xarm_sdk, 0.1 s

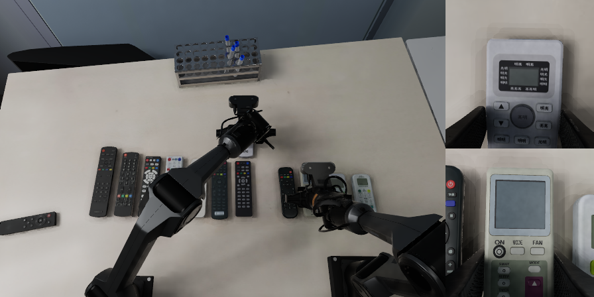R 226 -219 17, 43 -3 -90, -8 -100 -1, 49. L 410 -53 23, 26 -2 -97, -8 -100 0, 53. Camera 5 12 886, 40 0 -92, -7 -100 -4
right.set_servo_cartesian([225.5, -219.4, 16.9, -179.6, -25.2, -4.5])
right.set_gripper_position(418)
left.set_servo_cartesian([409.7, -53.1, 23.1, -179.9, -15.2, -4.7])
left.set_gripper_position(453)

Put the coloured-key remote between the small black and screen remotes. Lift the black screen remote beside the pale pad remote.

right.set_servo_cartesian([225.8, -221.2, 19.0, -180.1, -25.3, -4.8])
right.set_gripper_position(516)
left.set_servo_cartesian([408.5, -53.1, 19.1, -180.0, -15.1, -4.7])
left.set_gripper_position(544)
